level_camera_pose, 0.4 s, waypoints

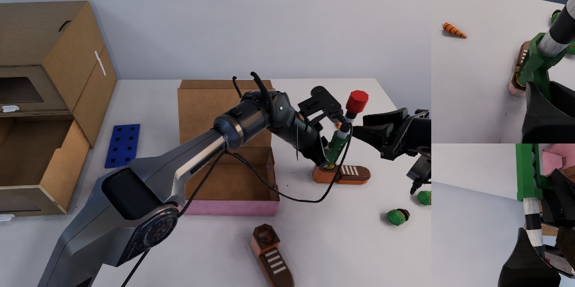R 285 364 352, -59 46 67, -75 -1 -66, 37. L 228 443 368, 68 71 18, 25 0 -97, 17. Camera 575, -1 76 65, 100 1 0
R571591338441546567425499434037 L557611342568571518525500403017

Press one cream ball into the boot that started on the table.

R568593342442545568424500435037 L557611342568572517525499403002
